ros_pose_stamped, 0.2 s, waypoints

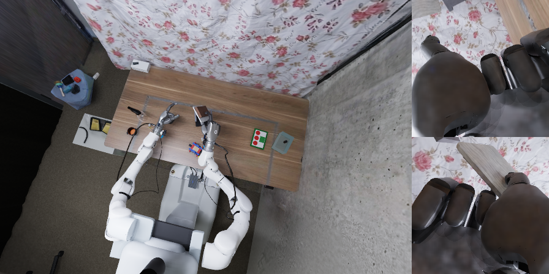R 648 16 258, 73 64 -24, -68 60 -43, 21, tips -25 -155 233, -24 -184 232, 0 -139 141, 17 -145 132, 34 -150 121. L 661 201 156, 43 -90 10, 84 36 -40, 97, tips -55 117 234, -58 232 229, -8 139 139, 10 147 132, 30 150 125. Camera 310 -83 1305, 19 5 -98, 25 -97 0
right_pose: {position: {x: 0.6478, y: 0.0157, z: 0.2575}, orientation: {x: -0.441, y: 0.654, z: 0.081, w: 0.609}}
right_gripper: {position: 0.0210}
right_thumb: {thumb_x: -0.0252, thumb_y: -0.1549, thumb_z: 0.2327}
right_index: {index_x: -0.0240, index_y: -0.1842, index_z: 0.2324}
right_middle: {middle_x: -0.0003, middle_y: -0.1390, middle_z: 0.1414}
right_ring: {ring_x: 0.0174, ring_y: -0.1446, ring_z: 0.1316}
right_little: {little_x: 0.0340, little_y: -0.1498, little_z: 0.1212}
left_pose: {position: {x: 0.6614, y: 0.2013, z: 0.1558}, orientation: {x: 0.232, y: 0.630, z: -0.515, w: 0.533}}
left_gripper: {position: 0.0969}
left_thumb: {thumb_x: -0.0552, thumb_y: 0.1169, thumb_z: 0.2341}
left_index: {index_x: -0.0580, index_y: 0.2320, index_z: 0.2295}
left_middle: {middle_x: -0.0084, middle_y: 0.1391, middle_z: 0.1394}
left_ring: {ring_x: 0.0099, ring_y: 0.1467, ring_z: 0.1325}
left_little: {little_x: 0.0301, little_y: 0.1497, little_z: 0.1249}

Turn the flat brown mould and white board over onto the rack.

right_pose: {position: {x: 0.6503, y: 0.0129, z: 0.2551}, orientation: {x: -0.474, y: 0.640, z: 0.013, w: 0.605}}
right_gripper: {position: 0.0000}
right_thumb: {thumb_x: -0.0252, thumb_y: -0.1548, thumb_z: 0.2327}
left_gripper: {position: 0.0970}
